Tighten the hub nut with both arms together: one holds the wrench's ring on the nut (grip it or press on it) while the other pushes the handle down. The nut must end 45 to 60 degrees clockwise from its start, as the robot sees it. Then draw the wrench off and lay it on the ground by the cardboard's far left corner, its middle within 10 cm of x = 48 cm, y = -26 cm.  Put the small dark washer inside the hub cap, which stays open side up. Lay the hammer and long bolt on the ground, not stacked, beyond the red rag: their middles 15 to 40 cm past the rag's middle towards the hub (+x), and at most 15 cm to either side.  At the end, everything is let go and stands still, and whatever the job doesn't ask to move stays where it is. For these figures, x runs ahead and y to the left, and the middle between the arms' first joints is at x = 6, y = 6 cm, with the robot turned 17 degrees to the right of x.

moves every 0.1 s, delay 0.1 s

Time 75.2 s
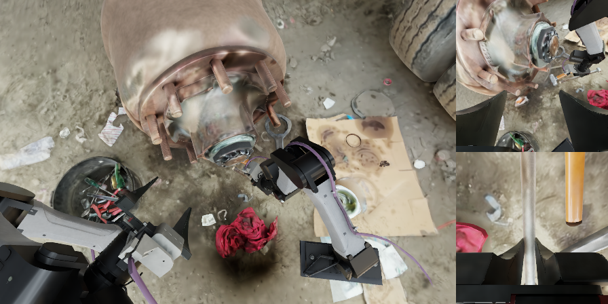C570 R522746300457586527554501584016 L469604268555526580565548440087

R493527495499493498490
R504531494498497497490
R508533494498499497490
R507532495498499497490
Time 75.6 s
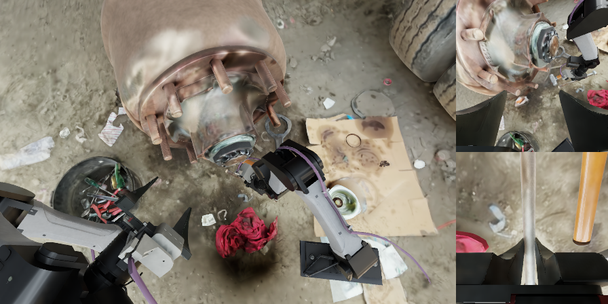C570 R519752299457587524550501587016 L469604268555526580565548440087

R506528497
R504527499
R505521498
R506517497
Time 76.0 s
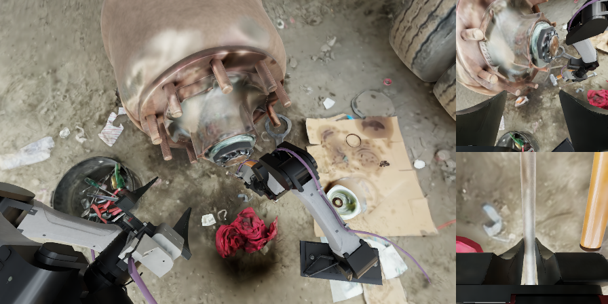C570 R519757299457587524550501587016 L469604268555526580565548440087

R506514496
R506513497
R506513497500499498534
R506513496500499498534
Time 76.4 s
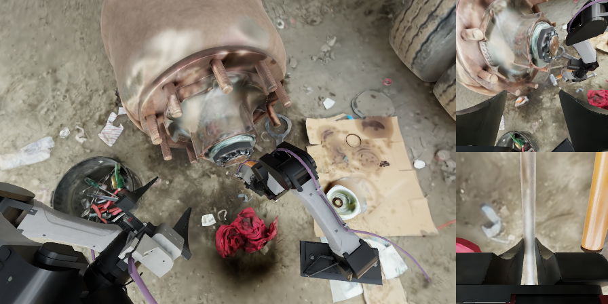C570 R519757300457587524550501587021 L469604268555526580565548440087

R507512495499499498528
R510512490497500497500
R510510490497500497500
R507505495
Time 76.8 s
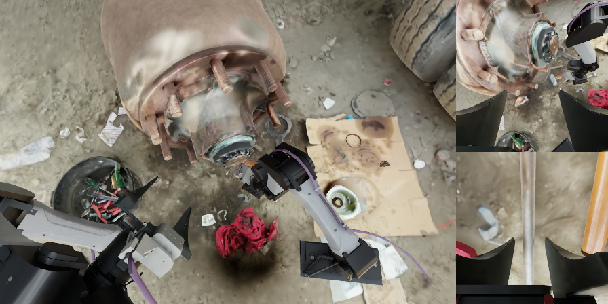C570 R519759300456587524548500588049 L469604268555526580565548440087

R506505495
R511493492
R514481490
R518464490499502500500
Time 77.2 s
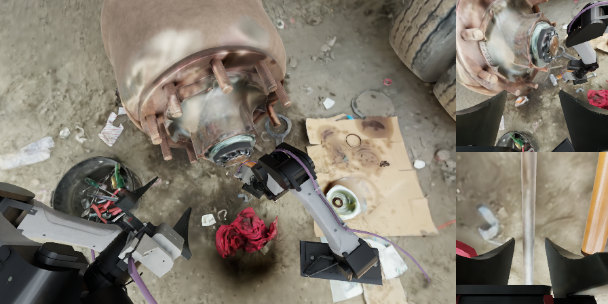C570 R522758295459589521548502588049 L469604268555526580565548440087

R515448501501502502500
R505440530507505508514
R499440548511507512514
R502447550512509514520
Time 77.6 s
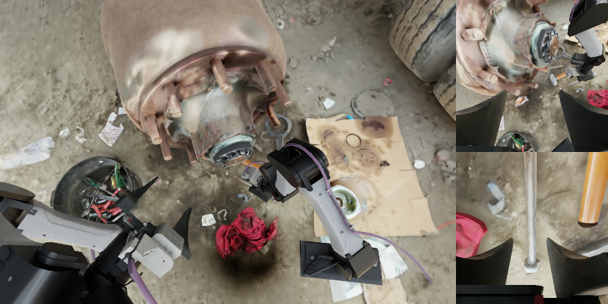C570 R526746299456586525552501585063 L469604268555526580565548440087

R504452547511509514512
R504453546510509514519
R504451547510509515512
R500460534507506511507
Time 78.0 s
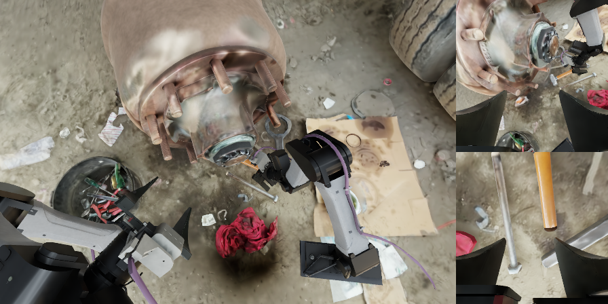C570 R529736313450577538560500580086 L469604268555526580565548440087

R497471520504503508500
R495480510503502505500
R495482508502501504500
R495483508502502504500
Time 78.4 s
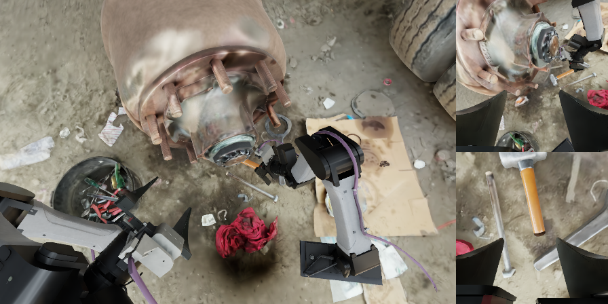C570 R530733316447575541562501578086 L469604268555526580565548440087

R496483508503502503500
R496485507502501503500
R498490504
R499496501
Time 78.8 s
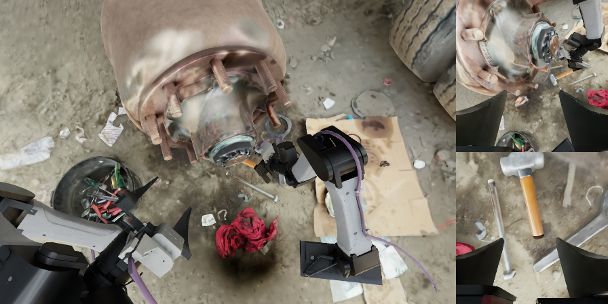C570 R528728319445572543563501578086 L469604268555526580565548440087

hold
hold
hold
hold
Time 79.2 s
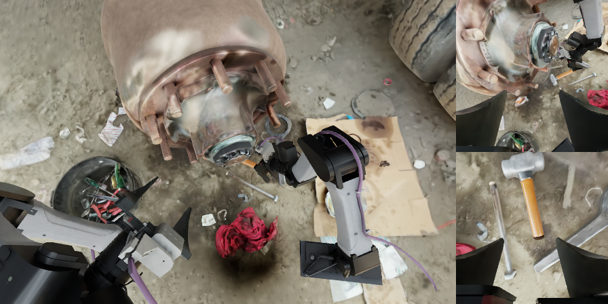C570 R528729318445572543563501578086 L469604268555526580565548440087

hold
hold
hold
hold
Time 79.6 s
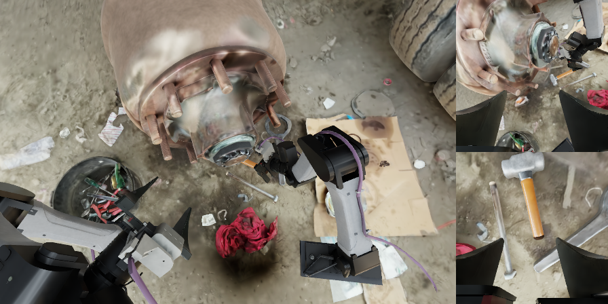C570 R528729318445572543563501578086 L469604268555526580565548440087

hold
hold
hold
hold
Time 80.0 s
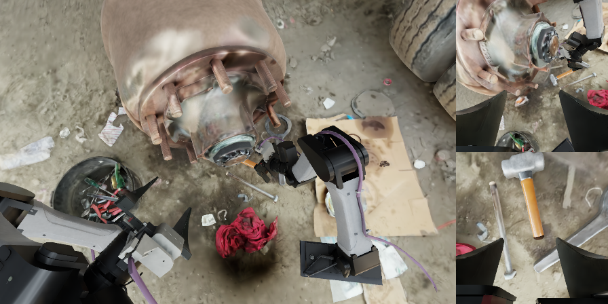C570 R528729318445572543563501578086 L469604268555526580565548440087

hold
hold
hold
hold
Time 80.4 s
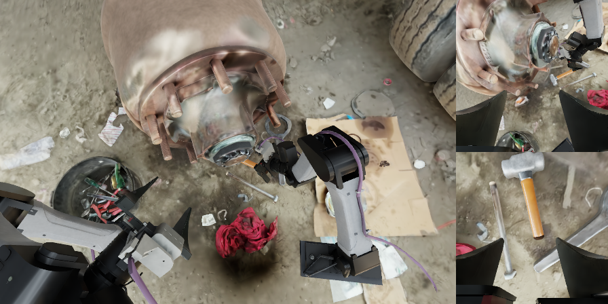C570 R528729318445572543563501578086 L469604268555526580565548440087

done
